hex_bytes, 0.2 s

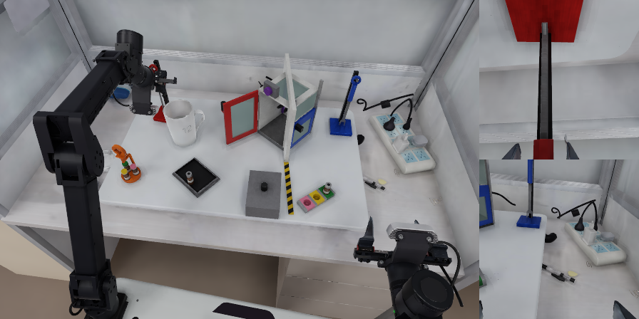R 316 608 300, 17 9 98, 98 -10 -16, 88. L -261 575 753, 12 75 65, -98 0 18, 30. Camera 710, -2 78 62, 100 2 0

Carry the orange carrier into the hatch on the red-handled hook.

80080080080080080000081480C8027EE8077EDFFF
